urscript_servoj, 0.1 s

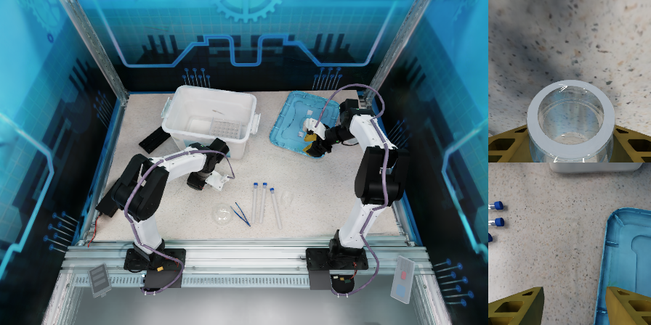R joints -5 109 84 -59 -43 -81, 383 -226 132, 15 68 -72, 98 -20 1, 40. L joints -33 104 63 -48 -21 76, 295 185 34, 21 31 -93, -94 34 -10, 43. Camera -165 2 959, 50 0 -87, 0 -100 0
servoj([-0.0948, 1.8946, 1.4669, -1.0319, -0.7557, -1.4104]) # right
rq_move(145) # right
servoj([-0.5823, 1.8204, 1.1054, -0.8434, -0.3740, 1.3183]) # left
rq_move(137) # left

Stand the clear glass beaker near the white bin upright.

rq_move(144) # right
servoj([-0.6041, 1.7453, 1.1535, -0.9213, -0.3711, 1.2939]) # left
rq_move(149) # left
